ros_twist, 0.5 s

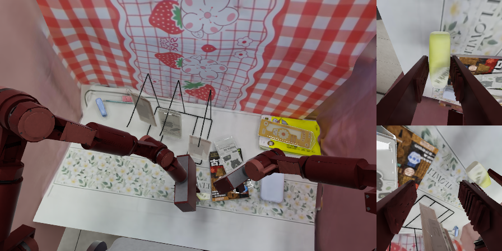R 337 -129 145, -6 38 -92, -66 68 32, 47. L 282 -44 122, -11 -33 -94, 98 12 -16, 24. Camera 85 -44 1146, 41 6 -91, 14 -99 0

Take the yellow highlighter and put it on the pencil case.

right_twist: {linear: {x: -0.081, y: 0.092, z: 0.009}, angular: {x: -0.25, y: -0.21, z: 1.69}}
right_gripper: {position: 0.048}
left_twist: {linear: {x: 0.000, y: 0.000, z: 0.000}, angular: {x: 0.00, y: 0.00, z: 0.00}}
left_gripper: {position: 0.018}
